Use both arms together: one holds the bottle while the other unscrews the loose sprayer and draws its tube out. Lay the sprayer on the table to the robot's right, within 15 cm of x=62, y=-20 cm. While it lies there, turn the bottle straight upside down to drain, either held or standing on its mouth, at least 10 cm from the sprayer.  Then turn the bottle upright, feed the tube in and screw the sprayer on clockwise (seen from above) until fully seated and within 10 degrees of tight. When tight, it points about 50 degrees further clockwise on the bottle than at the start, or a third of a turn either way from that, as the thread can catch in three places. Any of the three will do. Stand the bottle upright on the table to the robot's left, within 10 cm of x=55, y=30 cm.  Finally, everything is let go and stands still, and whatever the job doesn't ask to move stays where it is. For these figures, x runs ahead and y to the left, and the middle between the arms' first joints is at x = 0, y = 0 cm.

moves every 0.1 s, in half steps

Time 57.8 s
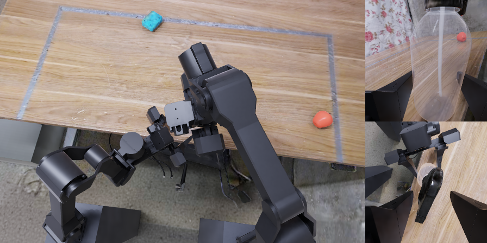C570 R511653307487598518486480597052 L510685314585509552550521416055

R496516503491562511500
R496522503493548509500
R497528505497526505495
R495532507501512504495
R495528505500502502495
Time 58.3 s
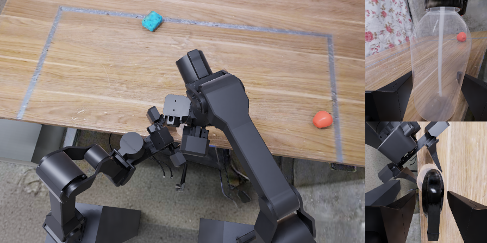C570 R510659308488598518516484597045 L510685314585509552550521416055

R497520505
R498508502
hold
R500500500500502500460
R500500500500500500460
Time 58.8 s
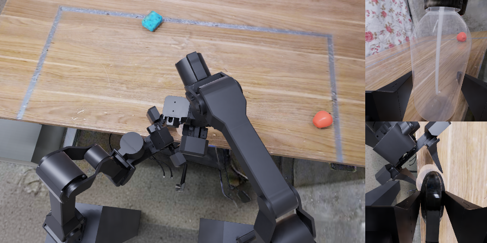C570 R510661308487598518516484597030 L510685314585508552550522416055

R500498500500500500470
R500498502500500500473
R498498502502500500473
R498498500502500500473
R500500500500510502490
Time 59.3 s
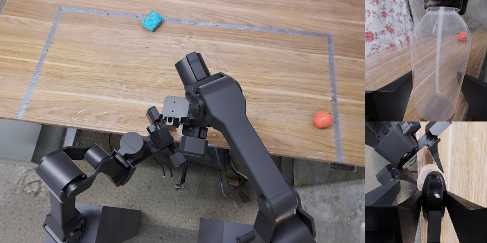C570 R510661308487598518517485597028 L510685314585508553550522416055

R500500502499520504490
R500502502493546509490
R498500502490566514490
R498500502488582516490
R500500502488586516490
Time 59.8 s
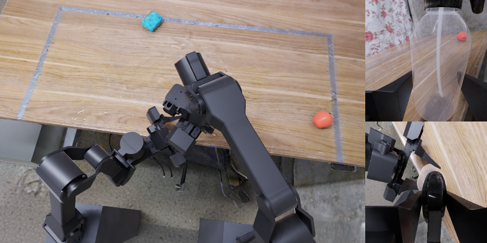C570 R510661308487598517556493583028 L510685314585509552550522416055

R498500502488586516490
R498500502490584516490
R498500502492572513490
R500500502491560511490
R500500500495538507490
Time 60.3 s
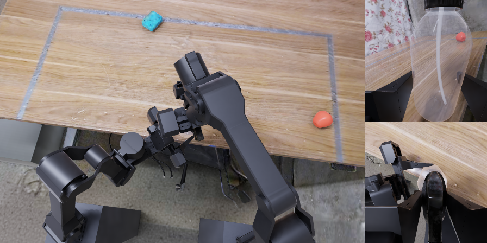C570 R509661308488598517596507528028 L511685314585509551549521415055

R500500502497522505490
R500500502498510502490
hold
R502500502500504500527
R502500502500504500527
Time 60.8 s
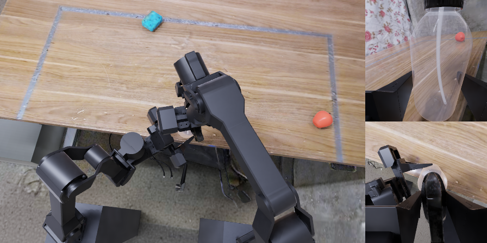C570 R510661308488598517597508521039 L510685314585509552550521416055

R500498502500502502525
R498500500500498500505
L501500496
hold
hold
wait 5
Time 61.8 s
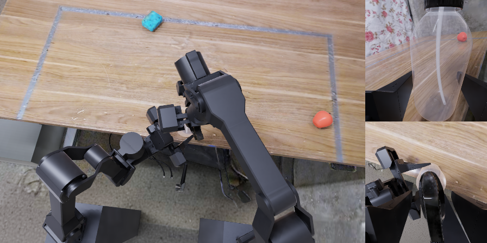C570 R510661308488598517598509520055 L510685314585508553550521416055

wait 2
R502492498
R502484498
R507470493502502502500
R513456492506502501500
R529442492517506506500 L493494509498498500490
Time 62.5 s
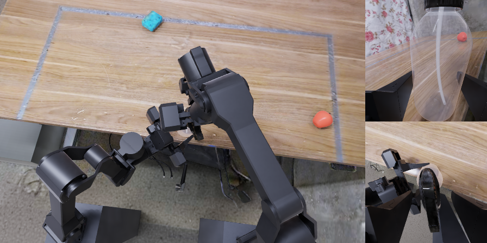C570 R512654307487597521598509519055 L510685314585509553550521416055

R545438492525510509500 L485486522498492498490
R560442494536516509500 L468470547495482497490
R568446494542520510500 L455454569495474495490
R558458494536518509500 L438444590493464491490
R546466496529516506500 L427440597492460489490
